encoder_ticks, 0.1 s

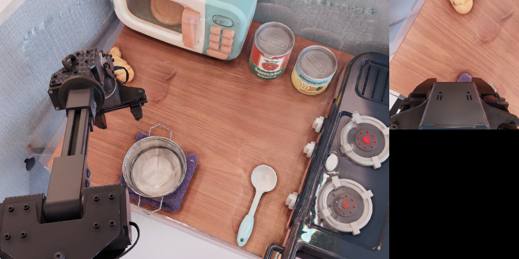R joints 30 15 14 -6 58 -3, 294 150 77, 5 -8 -100, 57 -81 9, 45. Camera 63 -71 767, 34 14 -93, 38 -92 0
2388,2221,2213,1976,2706,2012,45

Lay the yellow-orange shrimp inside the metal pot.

2379,2285,2124,1993,2725,1946,45
